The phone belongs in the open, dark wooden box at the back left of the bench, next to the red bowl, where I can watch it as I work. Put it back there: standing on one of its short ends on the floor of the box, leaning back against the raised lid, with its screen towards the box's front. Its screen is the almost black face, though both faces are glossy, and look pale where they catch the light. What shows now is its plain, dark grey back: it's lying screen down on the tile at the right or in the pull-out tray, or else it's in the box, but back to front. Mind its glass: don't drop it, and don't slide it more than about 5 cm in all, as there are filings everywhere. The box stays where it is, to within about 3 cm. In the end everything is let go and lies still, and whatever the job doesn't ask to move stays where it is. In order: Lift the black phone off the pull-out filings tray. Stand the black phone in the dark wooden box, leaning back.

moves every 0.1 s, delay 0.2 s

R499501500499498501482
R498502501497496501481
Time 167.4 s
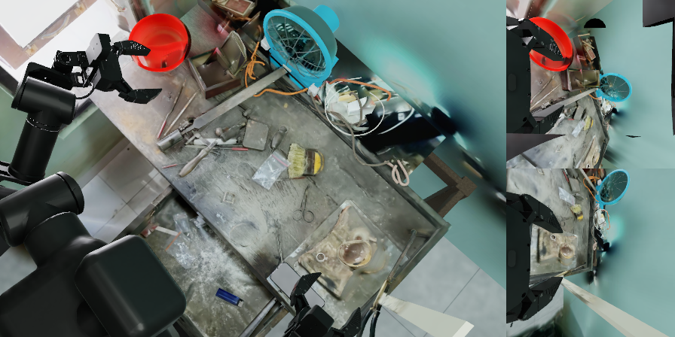C576 R556803255557557559573498432108e483783149 L448807391579557524530500404108e369792300

R498504501494493502485
R496505502492491503493
R498504502490489503500e548492503
R497504503489487503500e557484500
R499507501488486503500
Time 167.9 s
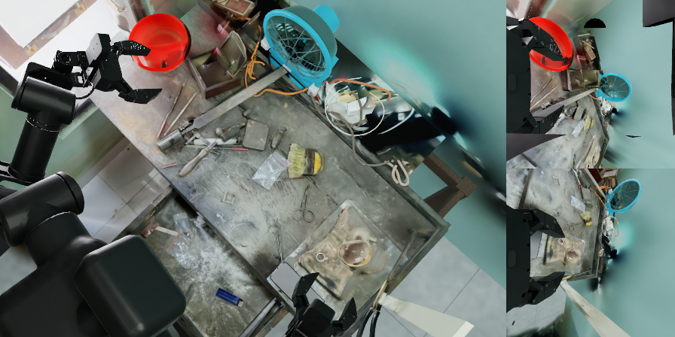C576 R551806257543568560583497444090e494782152 L448807391579557524530500404108e369792300

R495507504489486504500
R495506504489487503500e554468503
R495507504489486504500e556458501
R495510501487486504500
R495509502488486504500
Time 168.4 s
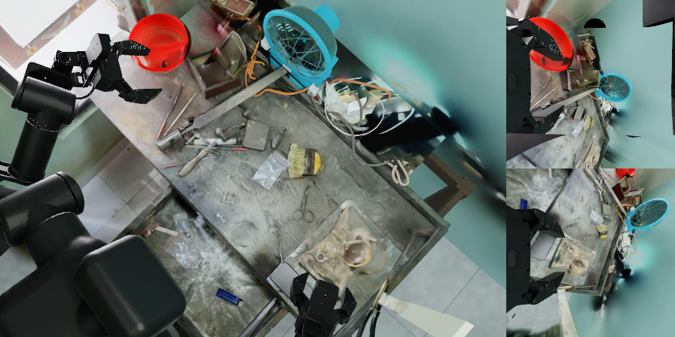C576 R547811258522582553595495468090e520771154 L448807391579557524530500404108e369792300

R494507504489486503500e538472521
R494506504489486503500e534474525
R497508500489485501492
R498507500490485500492
R496507500492484499493e519476513
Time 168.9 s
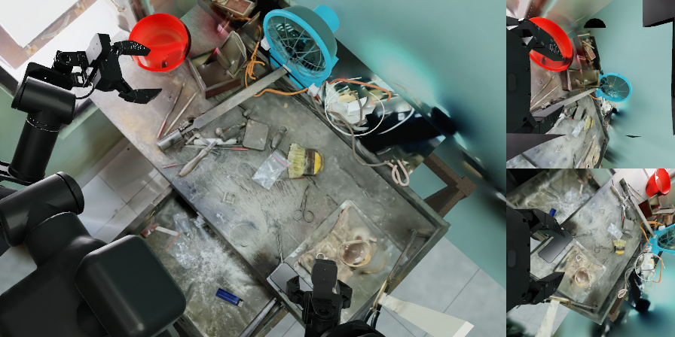C576 R543816258504593537600498495088e538758162 L448807391579557524530500404108e369792300

R500508496493483496500
R500507494493482495500
R496508493493482496500
R497509493493482496500e512472505
R498510492492483496500e512473507
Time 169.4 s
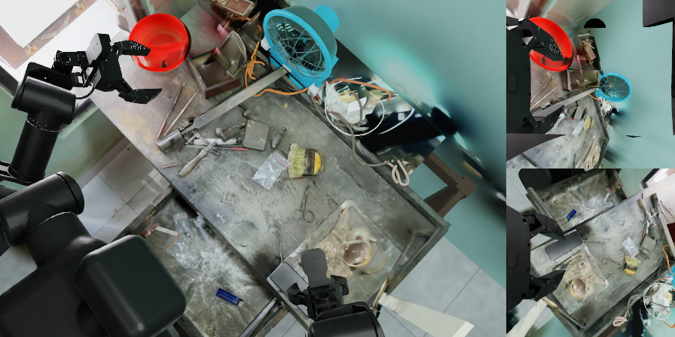C576 R542820257498597524597496525081e545749169 L448807391579557524530500404108e369792300

R500509492492483495500
R498509493493482496500
R496512492493482497500
R496514491492483497500
R494516494494488497500
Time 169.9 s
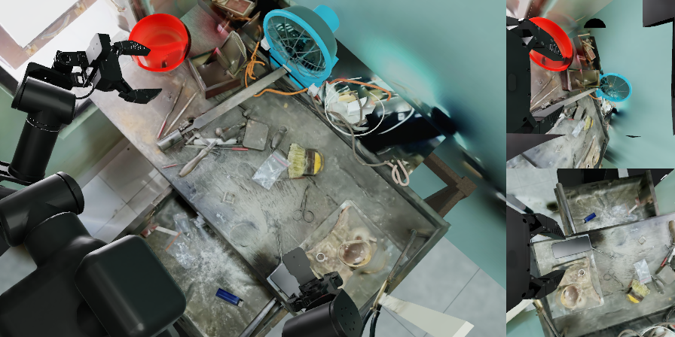C576 R541826253499599511583495555081e550740173 L448807391579557524530500404108e369792300

R493515497496492498500
R493512498496494500500
R496510499497495500500
R499506500499497499500
R498505499499498500500
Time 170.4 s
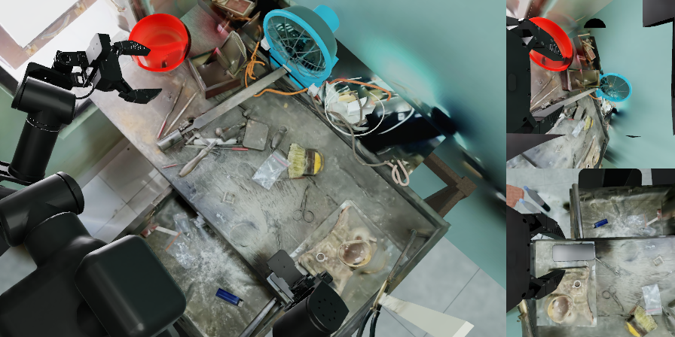C576 R538833251500600503574498568081e551739177 L448807391579557524530500404108e369792300

R497506500
R497507500499498500500
R496508499e502498508
R497506499498499500500e502497508
hold
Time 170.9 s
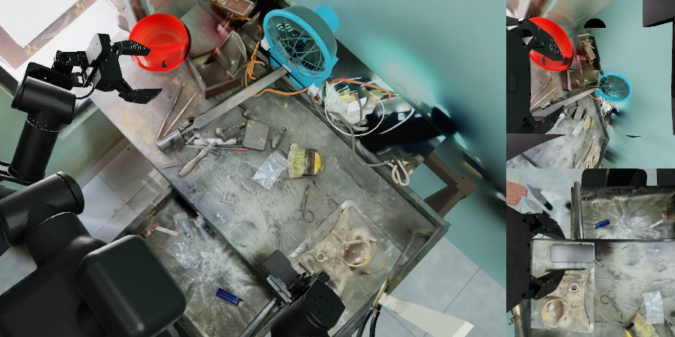C576 R536836251500600501572499570081e552739179 L448807391579557524530500404108e369792300

hold
hold
hold
R501509499500500500485
R501516499500500500485
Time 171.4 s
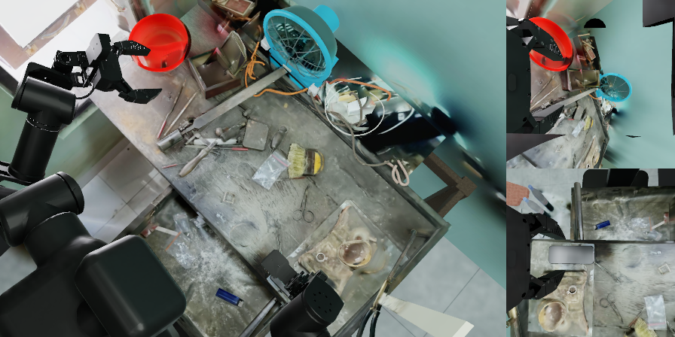C576 R536836251500600500571500570081e552739181 L448807391579557524530500404108e369792300

R499513497499500501488
R498511498
R499512499
R498513498
R499510498
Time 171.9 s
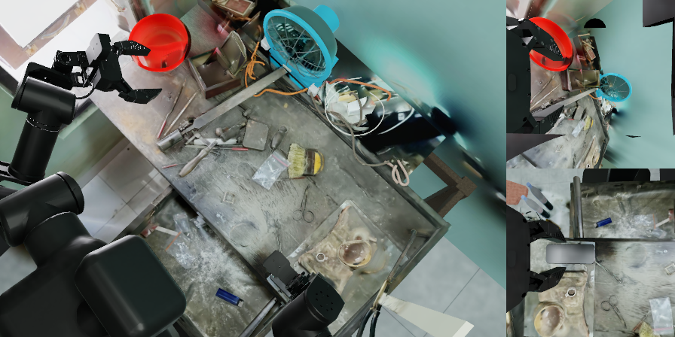C576 R537842251500600500571500570066e552740181 L448807391579557524530500404108e369792300

R499509499
R499508499
R498508499
R498508499
R498506499500501500460
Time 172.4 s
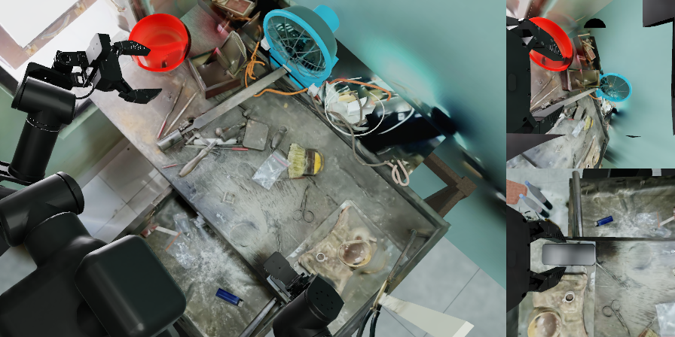C576 R537846250500600500572500570066e552742181 L448807391579557524530500404108e369792300

R499503499500501500460
R499501500500500500460
R498500500500500500460
R498500500500500501460
hold
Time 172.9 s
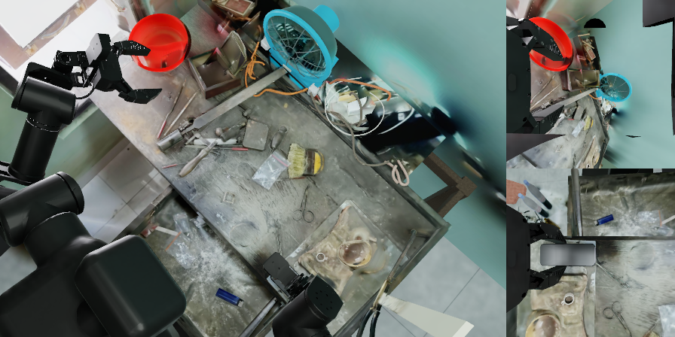C576 R537847250501600500572499569061e551743182 L448807391579557524530500404108e369792300

hold
hold
hold
R500495499 L502499496499502499478
R500491499 L504498492499503499478
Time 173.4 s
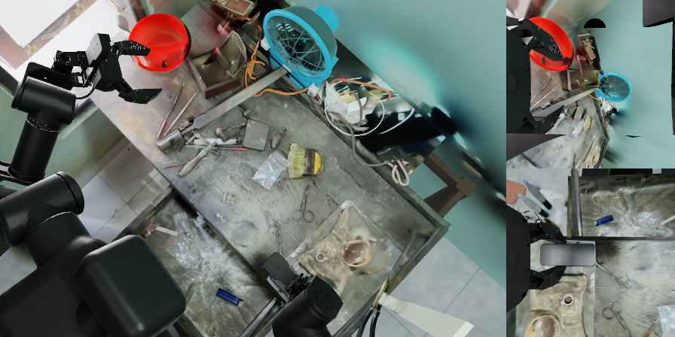C576 R537847250500600500572500570061e551742180 L448807391579557524530500404108e369792300

R500480502504501504490 L508497486498506498481
R500471503507502508490 L512496478497509496491
R503468505509504510490 L514495473496511495500
R501468507510504511490 L515495469495513495500
R503479505507502507490 L510497481497508497500
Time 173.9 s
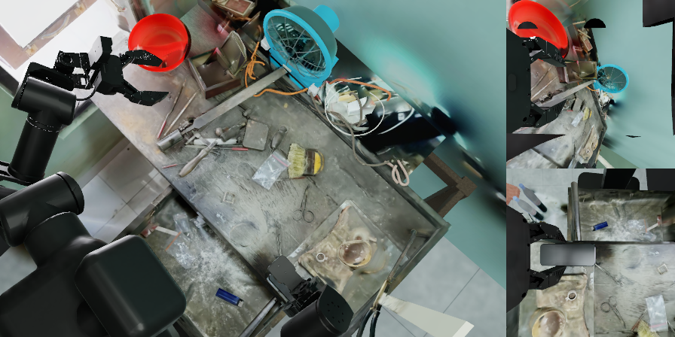C576 R535838250488599507573504568061e550738172 L453804381584553511517494402086e369791300

R498483511509502506490 L510497481497508497500
R488482518512503508490 L515495472495512496500
R493487512509503505490 L511497481497508497500
R489489514509502505490 L510496482497508497500
R480487522513502507490 L514495474496511496500
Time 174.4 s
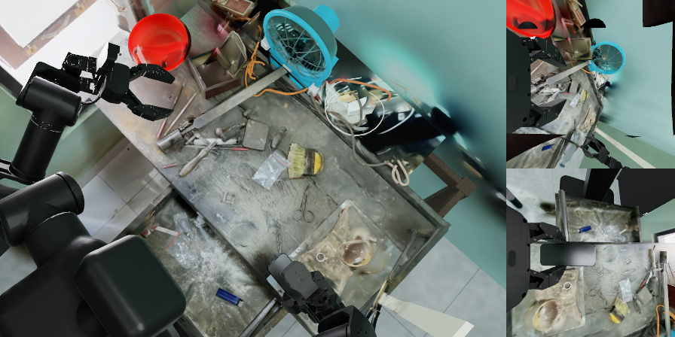C576 R532828256476594524576503565061e546734162 L459802370588547493499487401086e369791301

R484490518510501505490 L512496480497508497500
R484490516509501505490 L511496479497509496500
R480486523513502507490 L514494473496511495500
R484490517510501506490 L511496480497508497500
R484491516509502506490 L511496479497509497500
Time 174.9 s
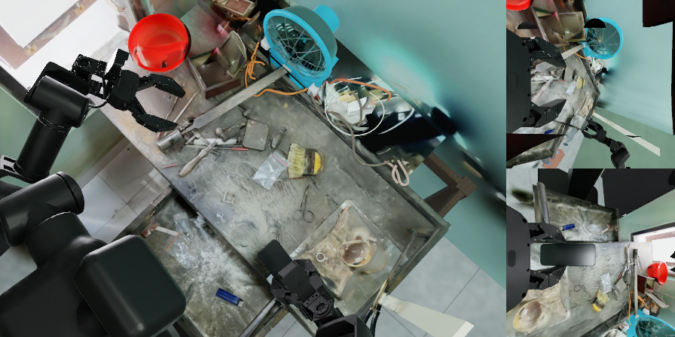C576 R522822267466583544578498563061e544734158 L465800357588540474480481404086e370791302

R481488522512503508490 L514494473496512495500
R484491516509501506490 L512496479496509496500e498497507
R485493515507501508490 L512496479496509496500e497496509
R479488522509502512490 L513496473496511496500
R484493516506501509490 L510497479497508497500
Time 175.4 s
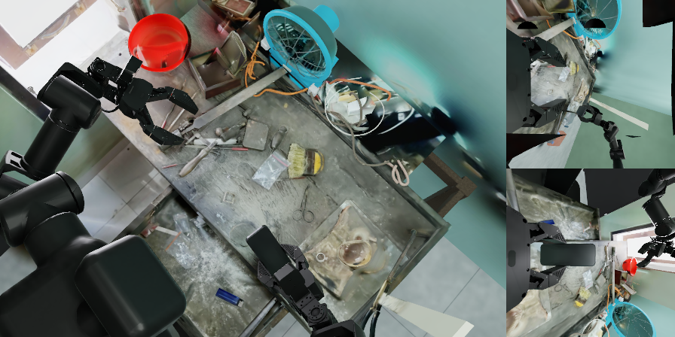C576 R514816277457567560580498559061e543737158 L472797344584530455461476411086e371792305

R483493515505501510490e500514506 L511495479497509497500
R479488522507502514490e500518509 L514494472496512495500
R483491517506501510490 L511496480497509496500e501497511
R484492516505501510490 L511496480496509497500e500496512
R480486523508502514490 L513496473496512497500
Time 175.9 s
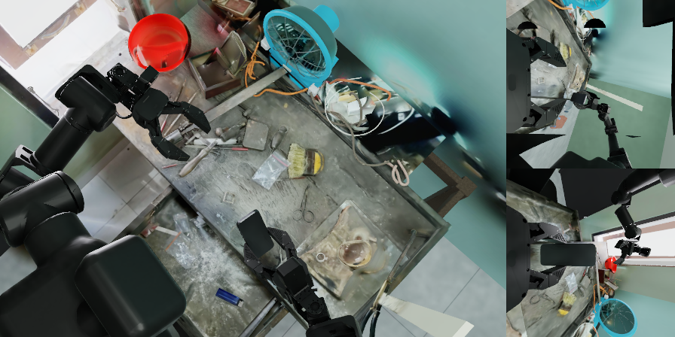C576 R506812285448553567581506558061e544743161 L477794334578522441446475419086e374792308

R484490517506501510490 L511496479497509497500
R485493515505501509490 L511496480497508496500
R483489519506501511490 L512495477496509496500
R482491516505501510490 L511495479497509496500e505497512
R486493513504501509490 L508496485498507497500e501495513
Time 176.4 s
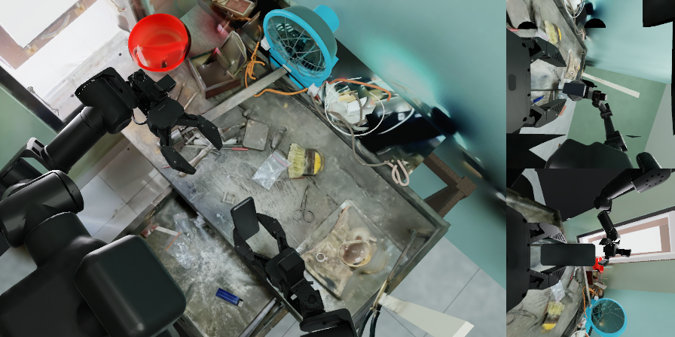C576 R498806295442534574581516557061e544749166 L483792322568513428432473431086e377792313

R488493512504501508490 L506500488498505499500
R488494510504500507490 L506499489498504499500
R490495508503500505490 L504498492499503498500
R492496507502500504490 L503498494499503498500e500496508
R494496506502500503490e496509502 L503499495e498495509
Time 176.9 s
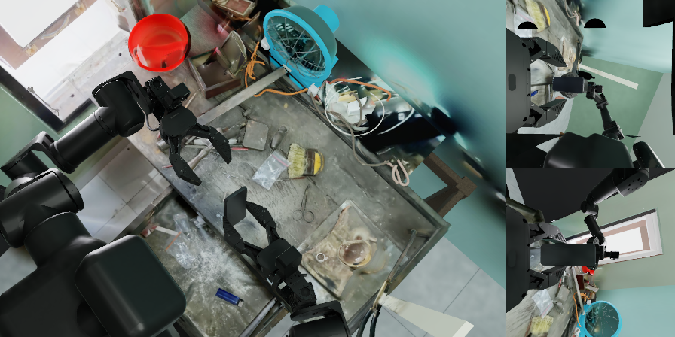C576 R493803300439522576579522557061e544755171 L486791316561509422425474439086e379792316

R496496505502500503490e496509501 L502500496500502500500
R496496504502501503490 L502499496
R496496504502501502490 L502499497499502499500
R495496505502500502490 L502499496
R496495505502500503490 L502499496e499496506
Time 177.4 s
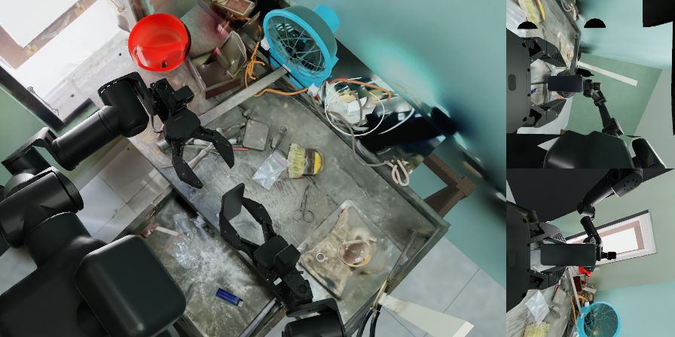C576 R491802302439517578579525556061e542759172 L487790314559507419423474442086e379791318

R497496503 L501499497e497495508
R498497502
R499497502
R499497501
R499497501
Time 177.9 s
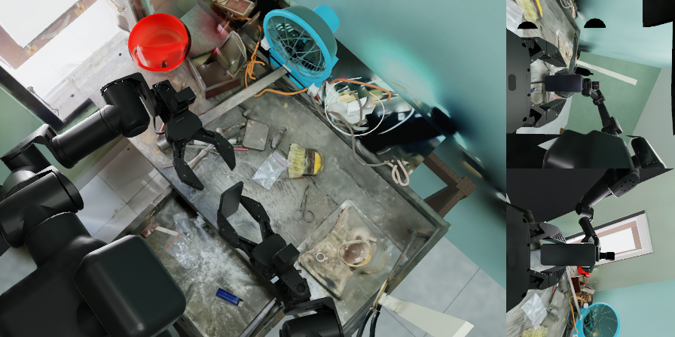C576 R490801304439514578578526557061e542760173 L487790313558506419423474442086e379790320

R499497501
R499498501
R499498501
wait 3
L505501493500501500490
L510501486500501500490
L508500488500501500492
L506500490
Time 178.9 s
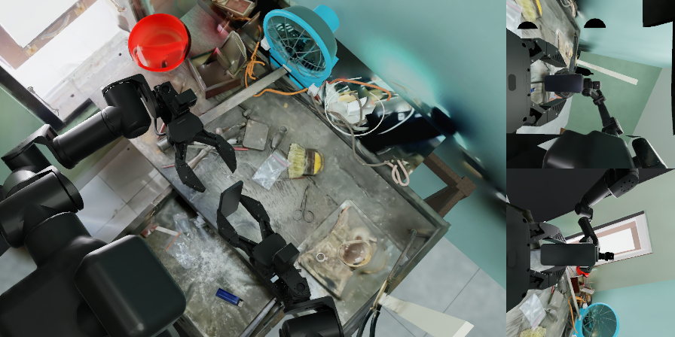C576 R490801304439514578578526557061e542760173 L489790310558506419422474443079e380790319

L507501490
L507501490
L506500492
L505500494
L504500495
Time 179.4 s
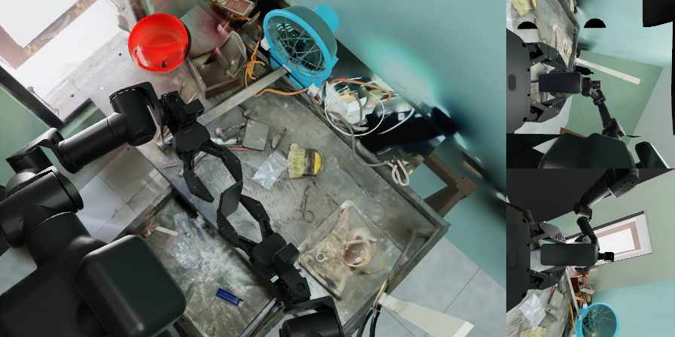C576 R490801304439514578578526557061e542760173 L492791305557506418422474443076e381791318

L503500496
L503500496
L504500496
L504500495
L502500497
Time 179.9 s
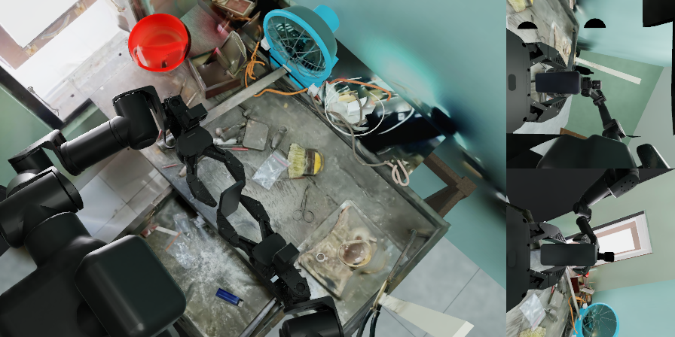C576 R490801304439514578578526557061e542760173 L494791303557506418422474443076e382792318

L501500499500500500460
L501500500500500500460
L501500500500500500460
L500500500500500500460
L500500500500500500460
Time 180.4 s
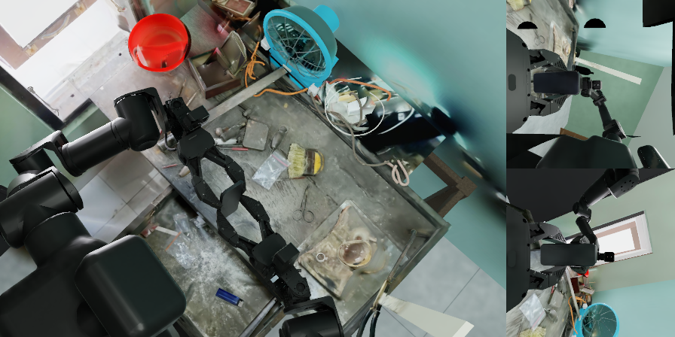C576 R490801304439514578578526557061e542760173 L494791302557506418422474443061e382792317

L500500500500500500460
hold
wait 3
R500500500500500500514
R500500500500500500514
R500500500500500500512
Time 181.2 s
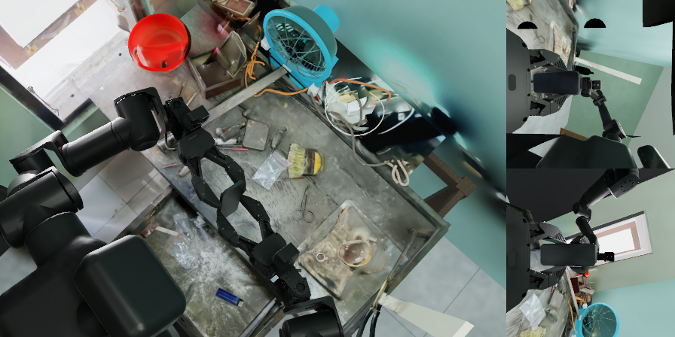C576 R490801304439514578578526557061e542760173 L494791302558506418422474443061e382792317

R500501500500500500505
R500501500
R501502499
R501502499
hold
R500501499499500499517 L497501505500499500490
R500501499499500499517 L495502511500498500490
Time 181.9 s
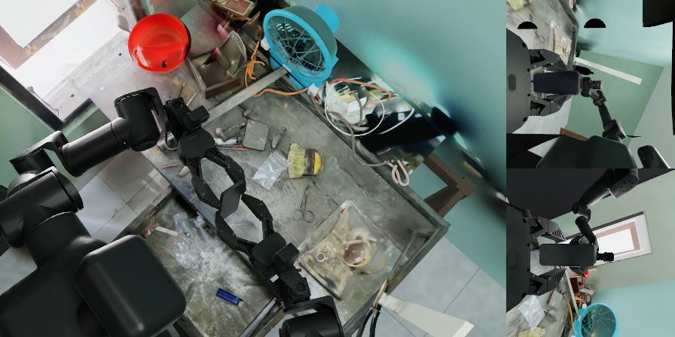C576 R490800304439513578578526557074e542760173 L494791302557506418422474443061e382792317

R500499500500500500513 L493503523502494503490
R500500500500500500505 L493503531503491505490
L496503535505488506490
L499503536505486507490
L499501524504490504490
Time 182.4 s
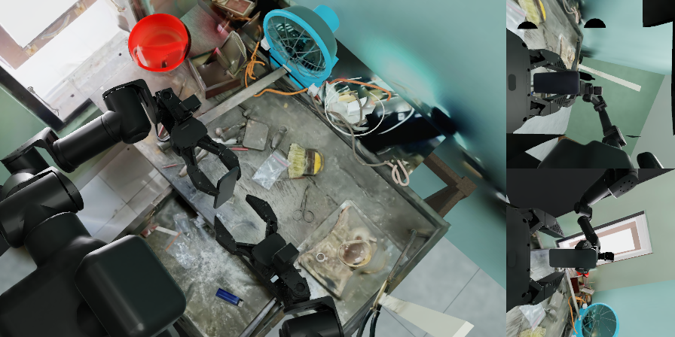C576 R490801304439514578578526557090e542760173 L492793314567513427431472433061e378790318

L499501524504490504490
L500503532505487507490
L499500524504490505490
L499500524504490504490
L500502532504487506490
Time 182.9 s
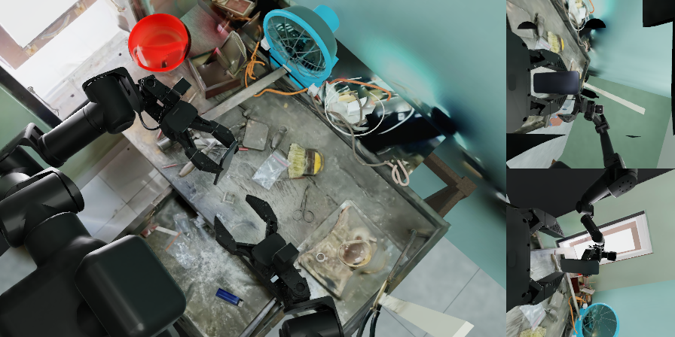C576 R490801304439514578578526557090e542760173 L492794328578525443450472418061e373788319

L500501524503490505490
L500500524504490505490
L500502532505487506490
L500500524504491504490
L501499524504490504490
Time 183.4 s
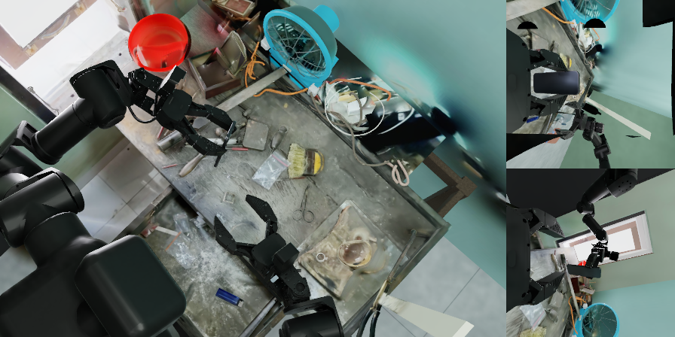C576 R490801304439514578578526557090e542760173 L492796343585537463472473408061e372787319

L501500533505486506490
L500498524504491504490
L501498524504491504490
L501501533505486507490
L501498524504490504490
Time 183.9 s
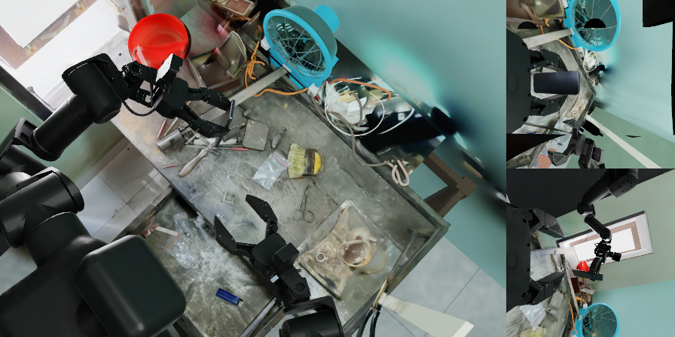C576 R490801304439514578578526557090e542760173 L493797355586547482492477403061e374787321

L501497524504491504490
L500501533505486506490
L501498524504491504490
L502498522504491504490
L501501533505486506490
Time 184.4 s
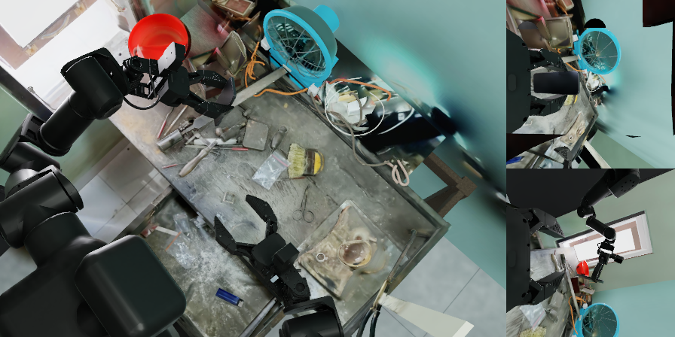C576 R490801304439514578578526557090e542760173 L493797370583556503514485402061e380788324

L502498522504491504490
L502498522504492504490
L500501532504488506490
L502499525503491504490
L501502524502495502490
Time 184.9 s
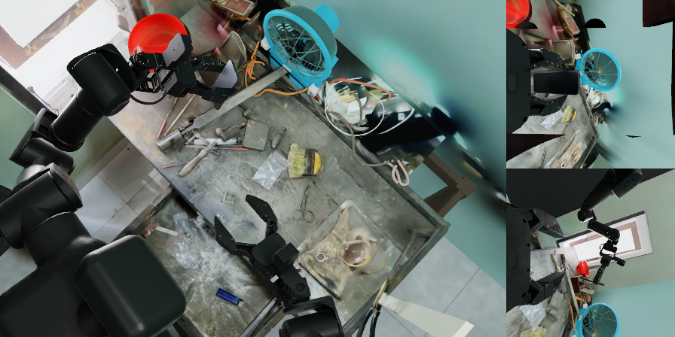C576 R490801304439514578578526557090e542760173 L492799385573564524535495407061e387789327

L498507531502494502490
L496508531502494502490
L497507525501498501490e493490511
L496507523e490488511
L494508521
